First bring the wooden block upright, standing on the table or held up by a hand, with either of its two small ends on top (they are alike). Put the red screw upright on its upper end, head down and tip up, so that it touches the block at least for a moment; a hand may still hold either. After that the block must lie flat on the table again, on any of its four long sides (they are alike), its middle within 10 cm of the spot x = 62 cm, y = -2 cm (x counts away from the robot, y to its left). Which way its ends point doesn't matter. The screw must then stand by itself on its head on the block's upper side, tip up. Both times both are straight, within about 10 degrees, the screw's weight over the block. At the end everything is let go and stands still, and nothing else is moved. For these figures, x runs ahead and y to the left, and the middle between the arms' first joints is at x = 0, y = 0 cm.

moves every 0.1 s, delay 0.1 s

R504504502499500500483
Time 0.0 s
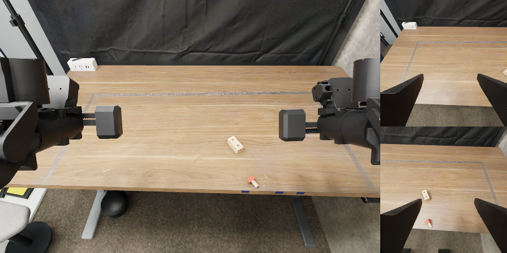C548 R565590336499566575600499503086 L441584336500561579600500500087

R508508503497501500484
R511509504497501500500
R511510505497501500500
R507506503
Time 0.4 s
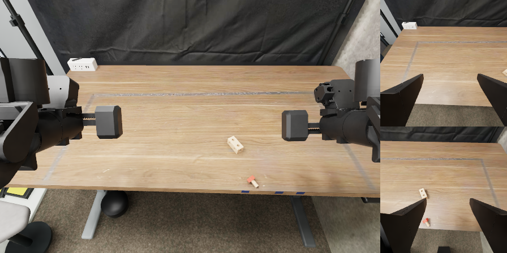C548 R568593338499569572600500501069 L441584336500561579600500500087

R507507503498501500500
R509507503497501500500
R511510504496501500500
R511509504497501500500
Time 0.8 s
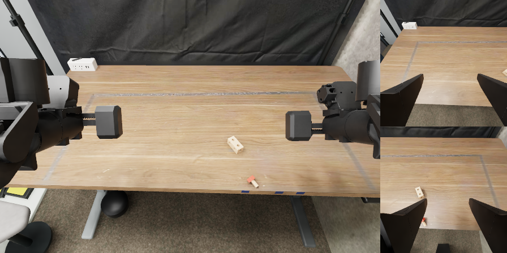C548 R572597339500572569600500500069 L441584336500561579600500500087

R511509504497501500500
R511509505497501501500
R510508505497501500500
R511509504497501500500
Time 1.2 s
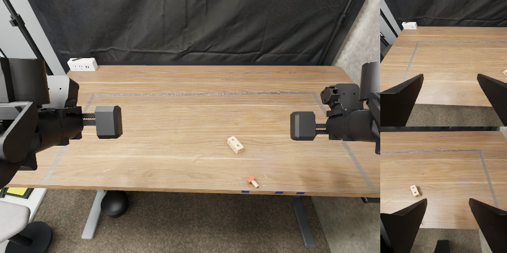C548 R576600341500575566600501498069 L441584336500561579600500500087

R510509504497501500500
R511510504497502500500
R510508505497501500500
R511510504497501500500
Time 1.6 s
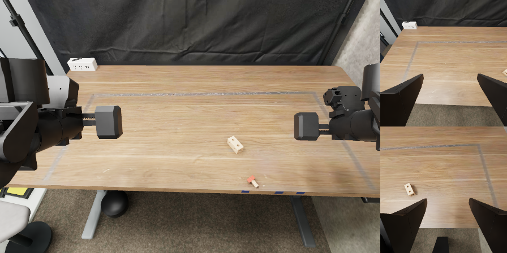C548 R580604342502578563600501496069 L441584336500561579600500500087

R511509504497501500500
R510509504497501500500
R511508505497501500500
R511508504497501500500
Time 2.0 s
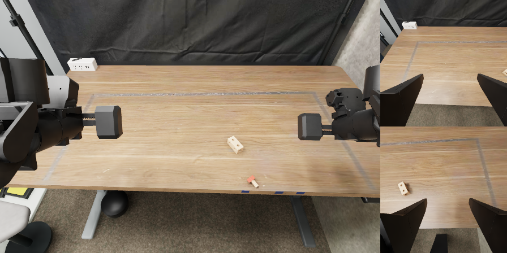C548 R585608344502581559600501495069 L441584336500561579600500500087

R511509504497501500500
R510510504497501501500
R511509504497501500500
R511508505497501500500
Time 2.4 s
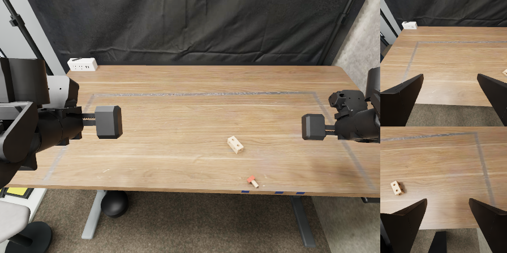C548 R589612345502583556600502493069 L441584336500561579600500500087

R510508505497501500500
R511509504497502500500
R512509504497501500500
R511509504497501500500
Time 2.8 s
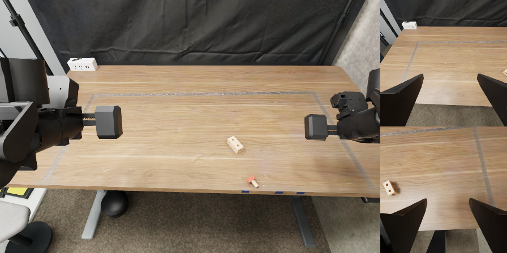C548 R593616347503585552600502492069 L441584336500561579600500500087

R512509504497501500500
R510509504497501500500
R511509504497502500500
R509508504497501500500
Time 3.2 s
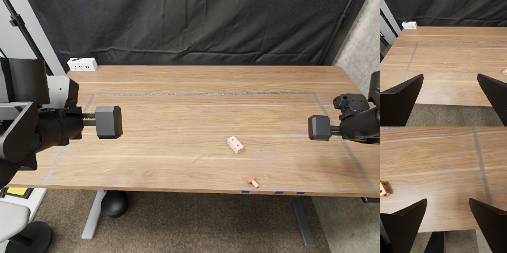C548 R597619348503588548599502490069 L441584336500561579600500500087

R507505503
R506504502498500500500
R507504502
R508505503499501500500
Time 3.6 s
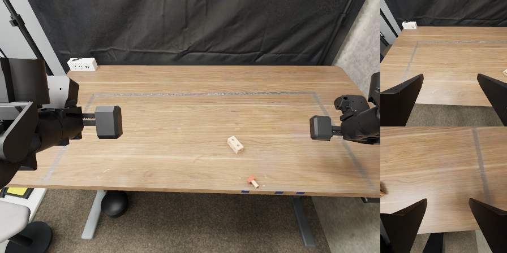C548 R600622349503589545599502489069 L441584336500561579600500500087

R506505503
R506504503499501500500
R505504502
R504503502
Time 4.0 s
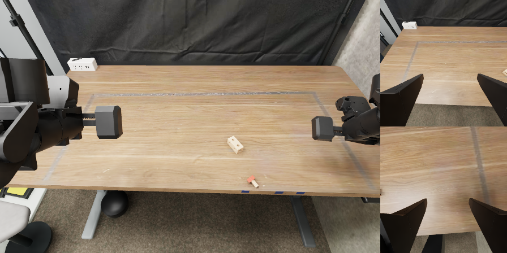C548 R602624350503590544599502488069 L441584336500561579600500500087

R505504501499500500500
R504503501
R504503501499500500500
R503501501
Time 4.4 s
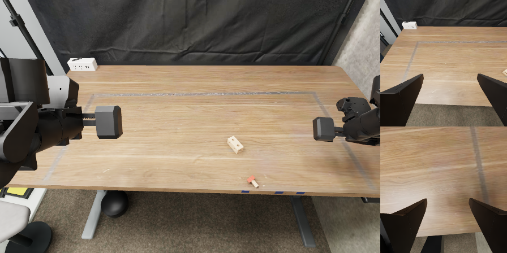C548 R604625350503590543599502488069 L441584336500561579600500500087

R503502502499501500500
R504502502
R503503502
R504503501499500499500
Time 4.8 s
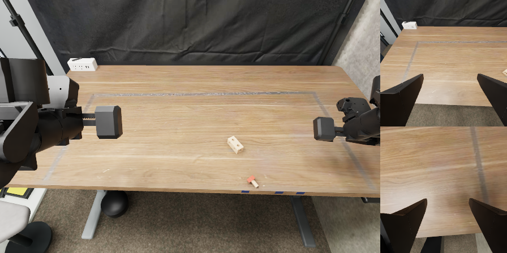C548 R605626351503590542599502488069 L441584336500561579600500500087

R504502501
R504501501
R504502501499501500500
R502501501
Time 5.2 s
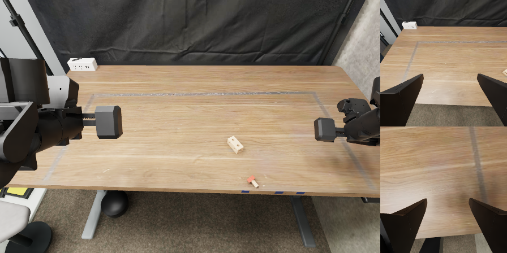C548 R606627351504591542599501488069 L441584336500561579600500500087

hold
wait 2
L501500501500501501500
L506502504499504503500
L512503508497508506500
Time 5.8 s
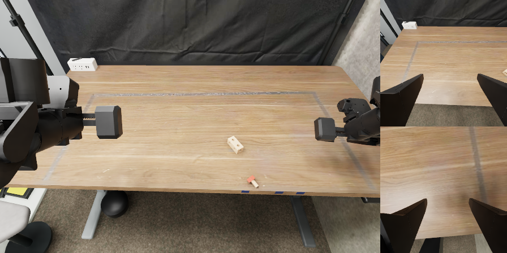C548 R606627352504591541599501488069 L442584336501561579600501498087

L518505513496512509500
L525507516495516511500
L532510518494520513500
L538514519494524515500
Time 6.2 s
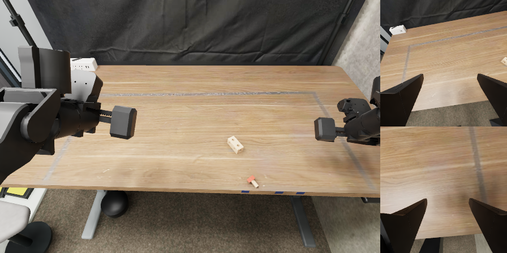C548 R606627352504591541599501488069 L452587342508567574596514476087

L545516519494527517500
L550519519494530519500
L555523517495532519500
L559527514495534519500
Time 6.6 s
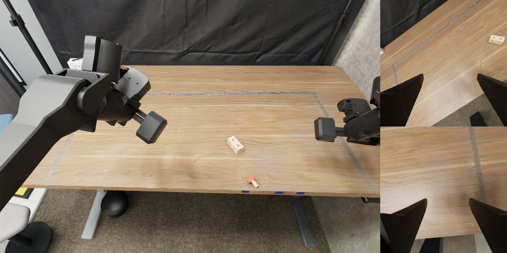C548 R606627352504591541599501487069 L471595349518576562572532439087

L563530510496535520500
L566533505496537520500
L566535500497538519500
L566537494498538518500
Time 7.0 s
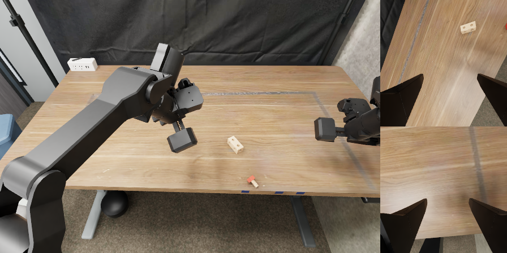C548 R606627352504591541599501487069 L498609351525585546523541411087

L566540488498538517500
L562540484498537515500
L557539481499535514500
L552537478500533512500
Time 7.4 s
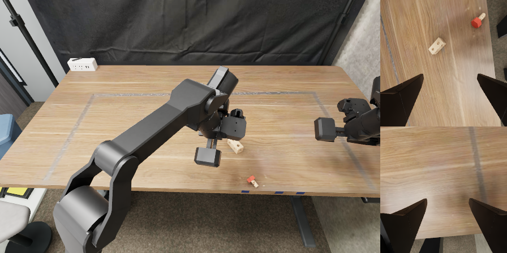C548 R606627352504591541599501487069 L522625345526592529467537413087

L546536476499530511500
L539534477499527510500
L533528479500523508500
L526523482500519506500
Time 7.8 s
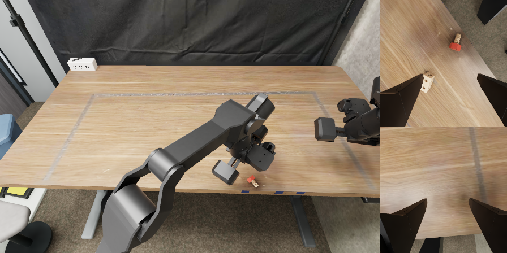C548 R606627352504591541599501487069 L539639335523596519432529432087

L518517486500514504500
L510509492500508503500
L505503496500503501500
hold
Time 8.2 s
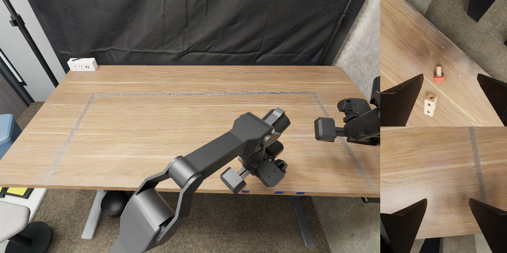C548 R606627352504591541599501487069 L543643331521597515423526442087

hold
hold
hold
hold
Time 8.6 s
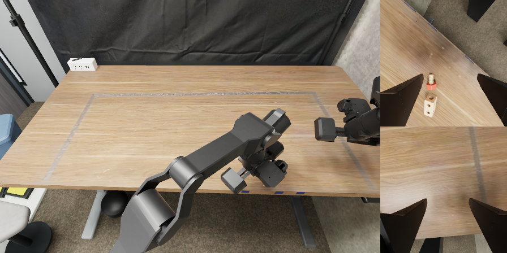C548 R606627352504591541599501487069 L543643331521597515423526442087

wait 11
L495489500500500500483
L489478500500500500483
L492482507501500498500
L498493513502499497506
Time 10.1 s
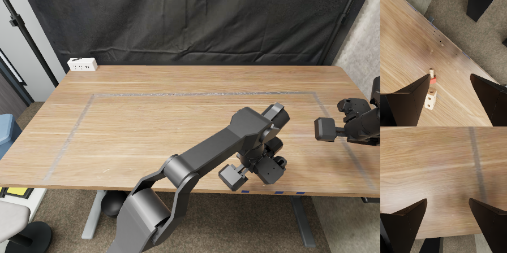C548 R606627352504591541599501487069 L541637332522596516423527442071

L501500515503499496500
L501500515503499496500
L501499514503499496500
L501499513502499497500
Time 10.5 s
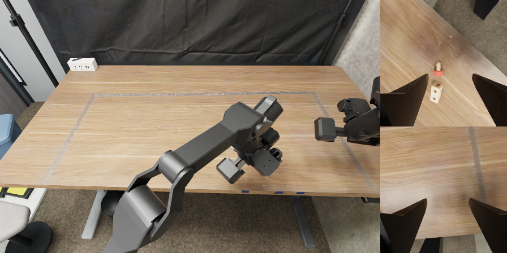C548 R606627352504591541599501487069 L541637338527594520426534442070

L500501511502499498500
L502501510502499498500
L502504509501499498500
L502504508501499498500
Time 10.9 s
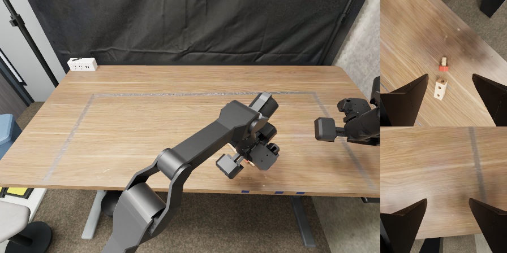C548 R606627352504591541599501487069 L542638342529593523428537441070

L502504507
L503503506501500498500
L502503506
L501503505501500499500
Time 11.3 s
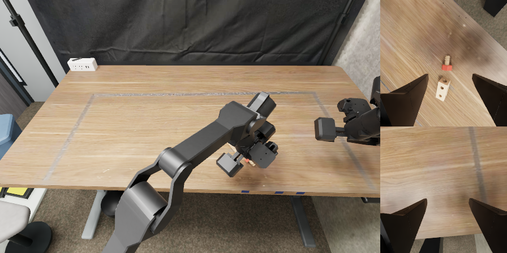C548 R606627352504591541599501487069 L542639345531592524429539441070

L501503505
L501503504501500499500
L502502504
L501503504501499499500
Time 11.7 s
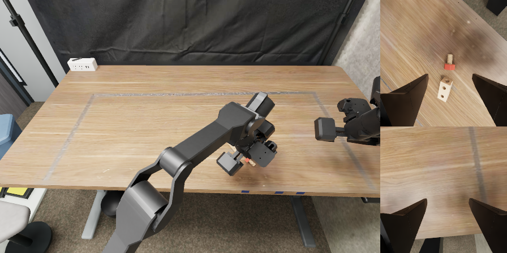C548 R606627352504591541599501487069 L543640347532591526430541442070

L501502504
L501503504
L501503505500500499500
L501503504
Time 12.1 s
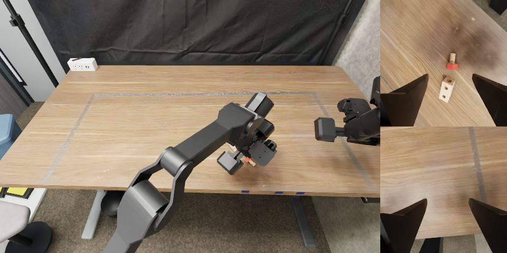C548 R606627352504591541599501487069 L543641348533591527431542442070

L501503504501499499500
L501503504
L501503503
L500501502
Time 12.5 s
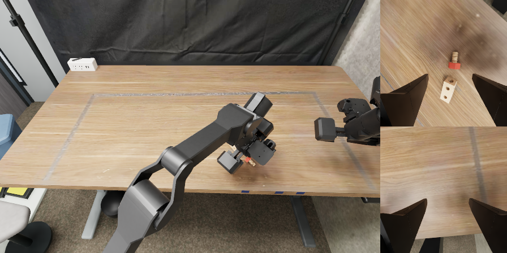C548 R606627352504591541599501487069 L544642350534590528432544442070

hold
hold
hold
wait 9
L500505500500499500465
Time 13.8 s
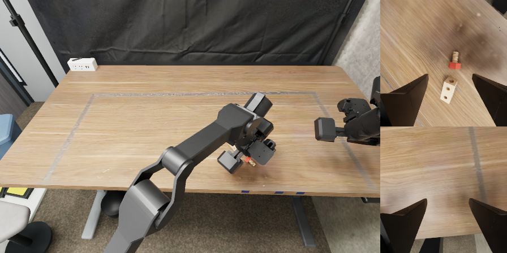C548 R606627352504591541599501487069 L544642350534590527432544442070

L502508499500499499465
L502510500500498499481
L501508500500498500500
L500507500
